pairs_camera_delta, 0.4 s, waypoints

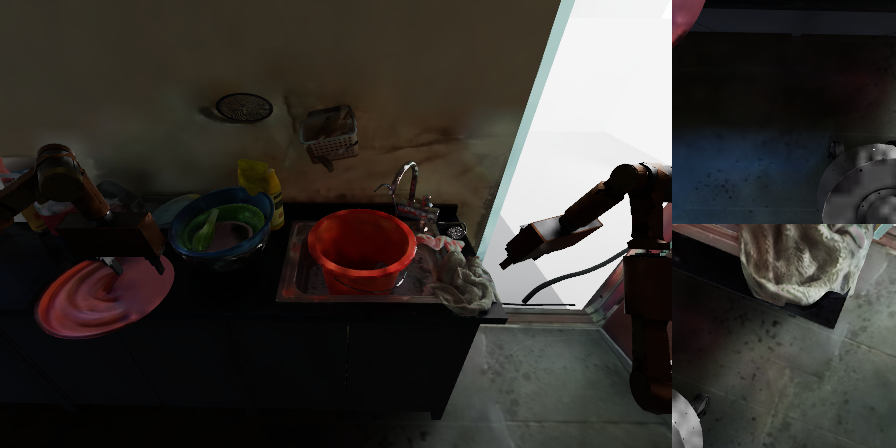R 429 83 742, -13 55 82, 94 -20 28, 84. L -429 97 697, 1 70 71, 100 -1 -1, 84. Base. Camera 756, 0 -81 -58

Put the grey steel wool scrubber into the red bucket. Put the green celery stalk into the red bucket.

R: position x=+0 y=+0 z=+0 rotation rx=-0.1 ry=+0.1 rz=-0.1 grip=-1 | L: position x=+0 y=+0 z=+0 | base forward=+19 left=-2 turn_left=+0.0
